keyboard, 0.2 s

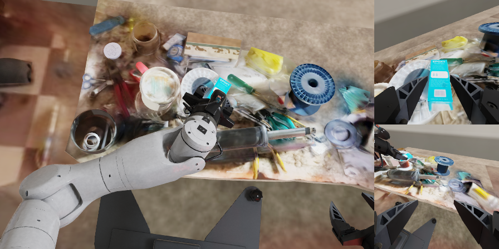R 394 825 45, -20 60 78, 97 -1 26, 80. L 82 875 349, 29 63 72, 85 17 -49, 59. Camera 977, 0 96 29, 100 0 0

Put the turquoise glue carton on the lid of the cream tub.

L> d1 f1 x33
